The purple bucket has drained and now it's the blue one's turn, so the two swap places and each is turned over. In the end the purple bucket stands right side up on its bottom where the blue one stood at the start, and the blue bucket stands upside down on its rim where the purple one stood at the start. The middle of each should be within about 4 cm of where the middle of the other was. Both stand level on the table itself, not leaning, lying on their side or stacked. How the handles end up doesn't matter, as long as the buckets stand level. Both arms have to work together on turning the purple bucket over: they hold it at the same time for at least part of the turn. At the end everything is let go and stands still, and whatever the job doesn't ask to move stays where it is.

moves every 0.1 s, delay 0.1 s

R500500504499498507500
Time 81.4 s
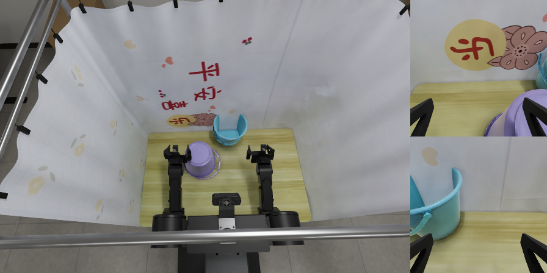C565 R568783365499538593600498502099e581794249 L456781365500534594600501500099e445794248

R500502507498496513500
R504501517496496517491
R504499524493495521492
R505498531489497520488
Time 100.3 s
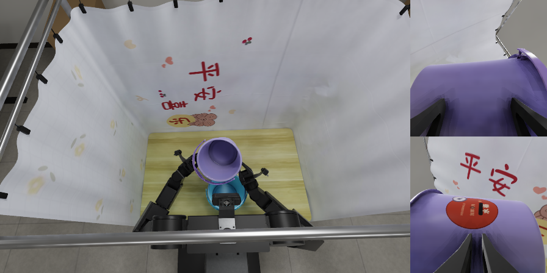C565 R535751334456454577510582556011e619776252 L490751344570447548474419448072e413781260

R499516546487499506500 L522517541488504507500
R500519546489498505500 L525521540488504506500e520504531
R502519546490498505500 L528523539488504505500e527508530
R502523545490498504500 L531522539489503501500
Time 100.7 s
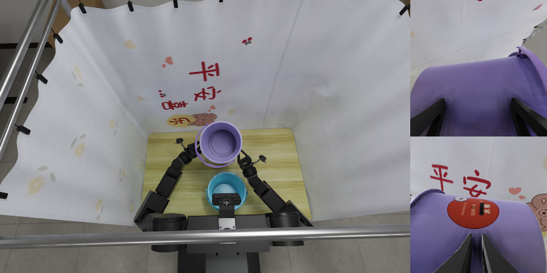C565 R537759354459467585503592538011e614779261 L492759363575465556484408465072e414779272

R502524543490497504500 L533523538490504501500
R503529541490497504500e484507519 L536529536490504502500
R504532539491498503500e482507518 L539533533490504502500e542509528
R505535538491499505500 L541537529489504501500e547510524
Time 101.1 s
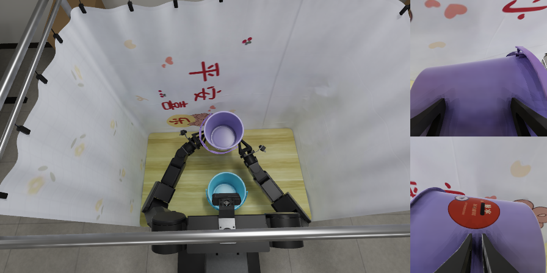C565 R541771371459478589498597523011e611780270 L496770381576477561488403478072e423780284

R504534536492497504500 L541537528490502499500
R505535534492497503500 L540539526491502500500
R505537531493497503500 L539540525491502501500
R506539526494498503500e475509513 L538541520492503501500
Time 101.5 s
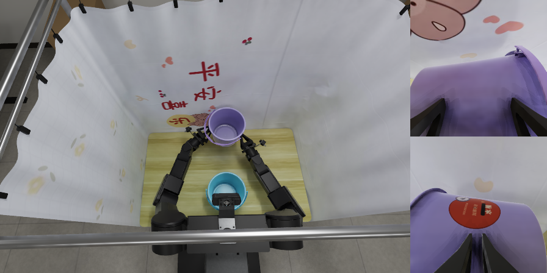C565 R546787385458488590494599511011e606781277 L501785394574486565490401491072e435781292

R507539523494499503500e472511510 L536540517493502500500e543497524
R505534518495500503500 L532536512494501500500e540496520
R504527515497499502500 L529531509494500498500
R501521511 L526523506497501499500
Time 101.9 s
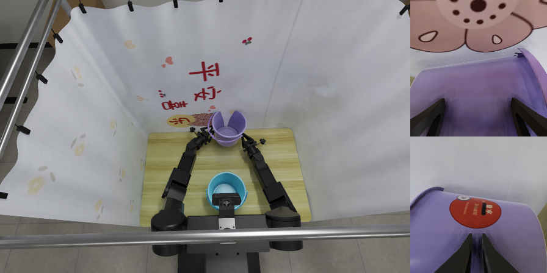C565 R551803393456494590493600503011e598783281 L506801401573493567492400499072e445779301

R498520509498500502500e478507507 L524519506498501499500
R498518505e479508503 L521517503498501499500
R499515503499501503500 L520515502497500499500
R508508499 L511507500
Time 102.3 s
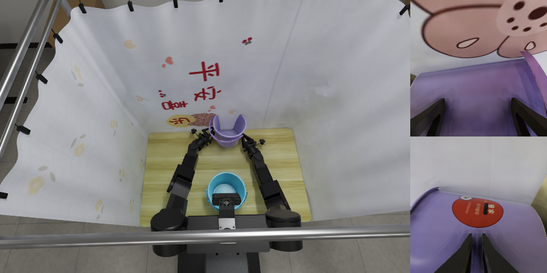C565 R552811395456495590491600501011e593785284 L507810403572494569492400500072e451776307

R516502497 L503499500
R514499497 L502494501
R510499497e501502493 L503493502
R509499498e499502494 L502494503
